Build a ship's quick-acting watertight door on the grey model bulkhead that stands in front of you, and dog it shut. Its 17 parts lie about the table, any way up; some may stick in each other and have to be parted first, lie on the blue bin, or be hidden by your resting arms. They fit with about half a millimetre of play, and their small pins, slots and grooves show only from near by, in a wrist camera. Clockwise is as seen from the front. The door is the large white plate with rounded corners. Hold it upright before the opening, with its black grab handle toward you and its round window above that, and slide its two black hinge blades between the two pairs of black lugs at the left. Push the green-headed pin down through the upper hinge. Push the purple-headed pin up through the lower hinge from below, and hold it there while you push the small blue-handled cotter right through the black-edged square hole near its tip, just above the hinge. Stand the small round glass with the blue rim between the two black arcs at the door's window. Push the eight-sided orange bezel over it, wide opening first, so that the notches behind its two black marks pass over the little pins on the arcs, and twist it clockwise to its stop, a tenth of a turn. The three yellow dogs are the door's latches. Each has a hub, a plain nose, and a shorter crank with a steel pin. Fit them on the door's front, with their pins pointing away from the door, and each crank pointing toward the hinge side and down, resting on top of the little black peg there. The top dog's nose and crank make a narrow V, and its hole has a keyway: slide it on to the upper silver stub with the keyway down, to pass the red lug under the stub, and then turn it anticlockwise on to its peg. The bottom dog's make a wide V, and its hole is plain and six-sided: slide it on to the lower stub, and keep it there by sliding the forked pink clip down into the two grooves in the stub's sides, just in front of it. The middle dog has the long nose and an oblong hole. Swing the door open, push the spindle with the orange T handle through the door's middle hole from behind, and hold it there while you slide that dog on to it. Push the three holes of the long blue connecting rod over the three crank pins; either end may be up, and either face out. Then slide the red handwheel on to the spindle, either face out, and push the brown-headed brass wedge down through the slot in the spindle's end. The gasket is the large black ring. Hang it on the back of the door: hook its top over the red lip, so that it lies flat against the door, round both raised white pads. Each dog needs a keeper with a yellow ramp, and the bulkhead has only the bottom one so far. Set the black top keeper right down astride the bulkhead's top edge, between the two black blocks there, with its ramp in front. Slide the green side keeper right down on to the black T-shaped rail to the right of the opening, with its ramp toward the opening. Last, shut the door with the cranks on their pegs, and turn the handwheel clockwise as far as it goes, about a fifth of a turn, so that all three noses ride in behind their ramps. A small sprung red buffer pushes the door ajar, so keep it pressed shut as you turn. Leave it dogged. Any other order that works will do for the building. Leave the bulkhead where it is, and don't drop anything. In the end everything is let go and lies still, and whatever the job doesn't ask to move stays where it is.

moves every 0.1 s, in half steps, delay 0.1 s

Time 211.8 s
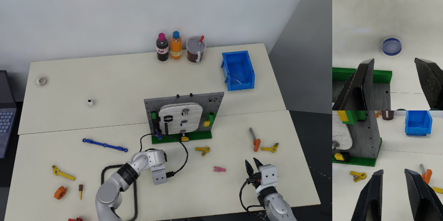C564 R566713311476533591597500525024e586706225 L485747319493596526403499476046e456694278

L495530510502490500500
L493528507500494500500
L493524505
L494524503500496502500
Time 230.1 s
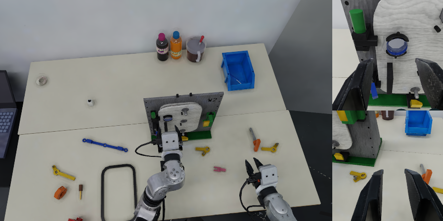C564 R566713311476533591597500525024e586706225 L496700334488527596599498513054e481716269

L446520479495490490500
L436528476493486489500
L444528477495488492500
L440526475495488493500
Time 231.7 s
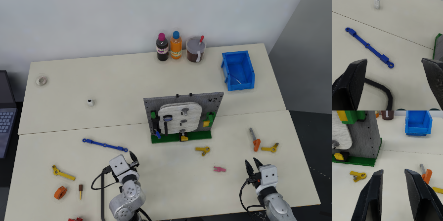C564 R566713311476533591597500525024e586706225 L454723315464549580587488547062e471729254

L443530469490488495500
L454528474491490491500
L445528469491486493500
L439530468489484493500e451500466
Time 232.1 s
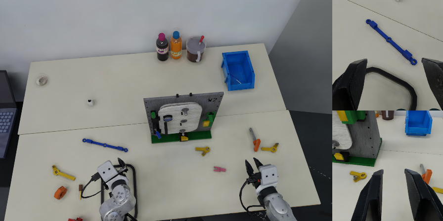C564 R566713311476533591597500525024e586706225 L444728310459554573583489555062e464730249

L441528469488486495500e445498461
L442526471491484491500
L442524473493484489500
L436524470493482493500
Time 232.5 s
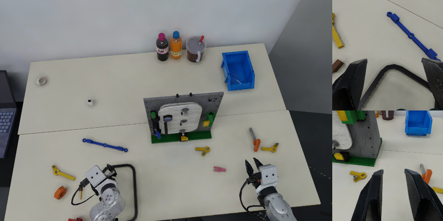C564 R566713311476533591597500525024e586706225 L433733305454560565577490564062e456730244

L432522470493480493500e462490473
L427522467491478493500e460488472
L430518472492478495500
L436522472495480493500
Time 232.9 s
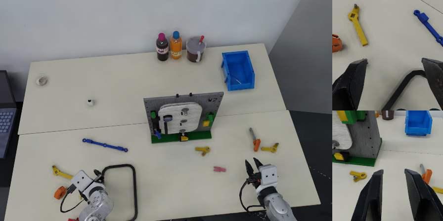C564 R566713311476533591597500525024e586706225 L422737300449565556568491573062e451729240

L427522465492476495500
L425518463492474499500
L427520463492476501500
L431520462492476501500
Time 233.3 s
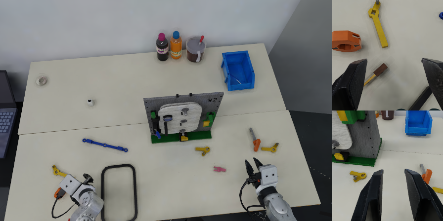C564 R566713311476533591597500525024e586706225 L412740296446569548559490580062e447727238

L435518462492478503500
L449514469494482503500
L456512472494486503500
L462508475493488505500
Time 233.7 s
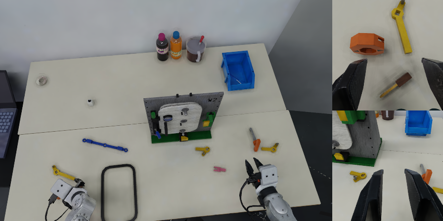C564 R566713311476533591597500525024e586706225 L403745291442571540550493586062e445726237

L466506477493490505500
L470504479493490505500
L472504479493492505500
L474504480495492506500
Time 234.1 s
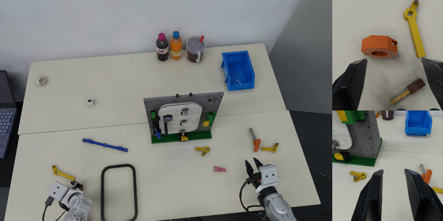C564 R566713311476533591597500525024e586706225 L400746289440572536547495588062e445726236

L474502482495492506500
L474502482495492506500
L479498484495494506500
L483494488497496506500
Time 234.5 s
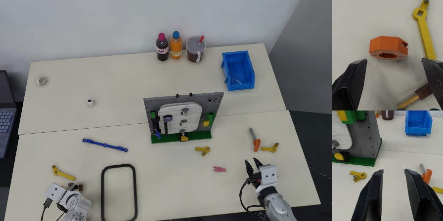C564 R566713311476533591597500525024e586706225 L398748287439572533544497590062e444725236

L485494489498498504500
L487494489
L487494489
L487494489497498506500
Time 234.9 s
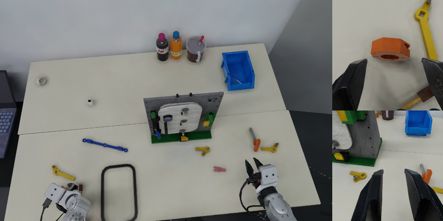C564 R566713311476533591597500525024e586706225 L397748287439572532544497590062e444725236

L491496493
L494496497
L496496500
hold
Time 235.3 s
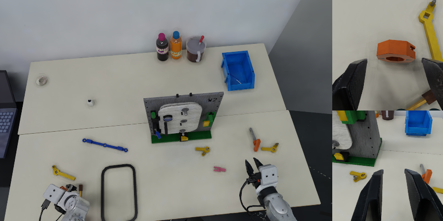C564 R566713311476533591597500525024e586706225 L396748286438572531544499590062e444725235

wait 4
L513488493500510502500
L527476488502522504500
L525478494502520502500
L516486503504512498500
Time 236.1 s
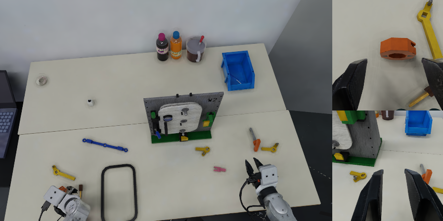C564 R566713311476533591597500525024e586706225 L398745284438570535549501587062e443725232

L506496505
L504498502
hold
hold
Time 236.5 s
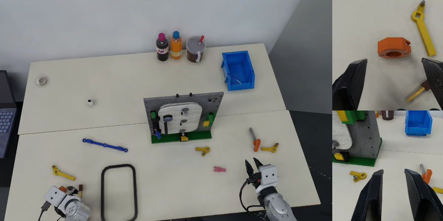C564 R566713311476533591597500525024e586706225 L399744284439570537552500585062e443725231

hold
hold
hold
L487514507
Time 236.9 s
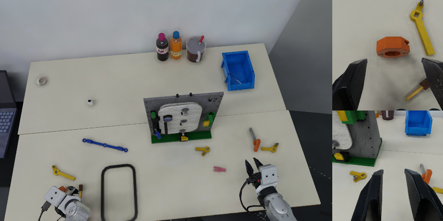C564 R566713311476533591597500525024e586706225 L399744284440570538552499585062e443725231

L479526514
L475530512
L475526508
L477522506
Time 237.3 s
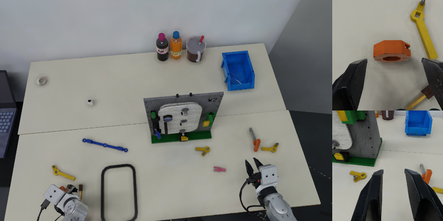C564 R566713311476533591597500525024e586706225 L397747287441570539553498585062e442724232

L479520506
L484516505
L484514505
L486512503
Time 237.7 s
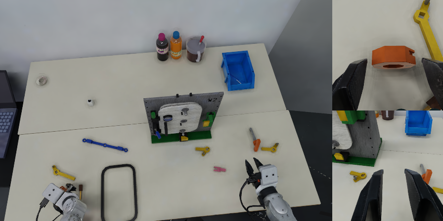C564 R566713311476533591597500525024e586706225 L394751288441571539553498585062e441723233

L486512503
L486510503
L486508501
L490504499
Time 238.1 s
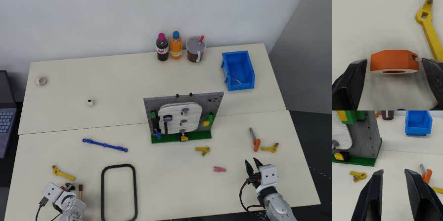C564 R566713311476533591597500525024e586706225 L392753289441571538553498585062e441723233

L494502497
L494500499
L494500499
L496500498
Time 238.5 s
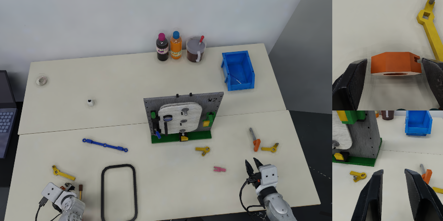C564 R566713311476533591597500525024e586706225 L392753289441571538552498585062e441723234

L496500498
hold
hold
hold
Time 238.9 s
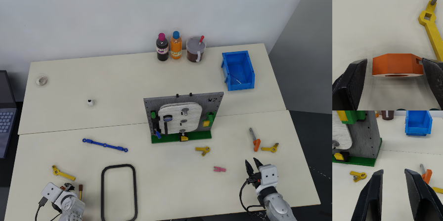C564 R566713311476533591597500525024e586706225 L391753289440570538552499585062e441723234

L500500500498500500471
L500500500498500500471
L500500500498500500483
L502502500498500498488
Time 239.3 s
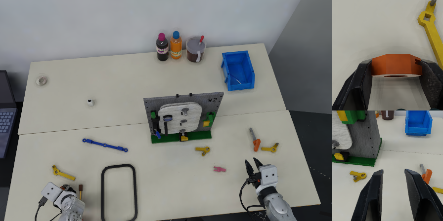C564 R566713311476533591597500525024e586706225 L391753289440570538552499585047e441722234

L502500500500500498488
L502500500500500498488
hold
hold
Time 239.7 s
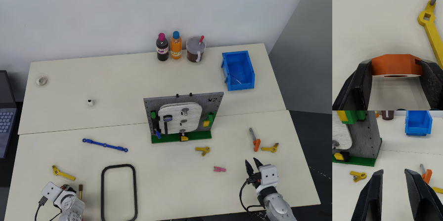C564 R566713311476533591597500525024e585707225 L391753289440571537552499585047e440722234

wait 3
R479508492508496501507 L502482502
R459518484516490501507 L502462500
R433516484526482500500 L514452505502508500490
R419512489528478498500 L523454508504514500490
R432504494522482496500 L523470508504514498490
